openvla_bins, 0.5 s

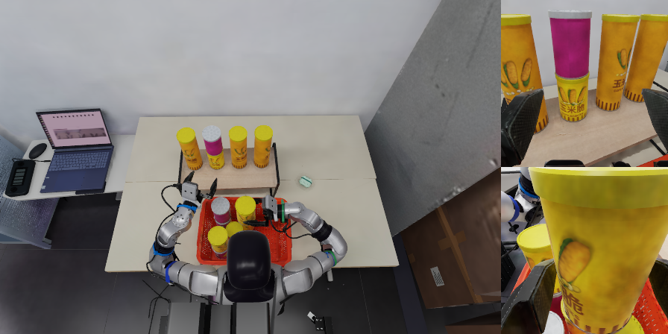R -14 161 983, -99 6 16, 3 -86 52, 67. L -163 36 984, 33 -81 49, 94 29 -16, 81. Camera 1174, 1 -51 -86

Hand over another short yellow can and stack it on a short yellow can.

121 147 140 127 127 127 168 137 97 149 132 117 108 255
